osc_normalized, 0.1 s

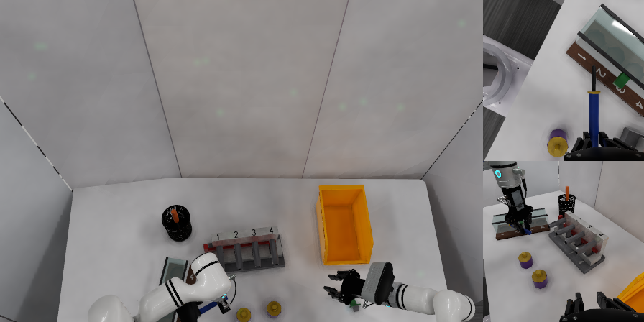R 339 -192 149, 33 63 -70, 88 -47 0, 30. L 317 107 95, 3 -3 -100, 89 46 2, 13. Camera 56 58 1359, 48 -2 -88, -3 -100 0

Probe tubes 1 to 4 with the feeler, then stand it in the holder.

[0.000, 0.000, 0.000, 0.000, 0.000, 0.000, 0.03, -0.012, -0.001, 0.009, -0.001, -0.009, -0.114, 1.00]
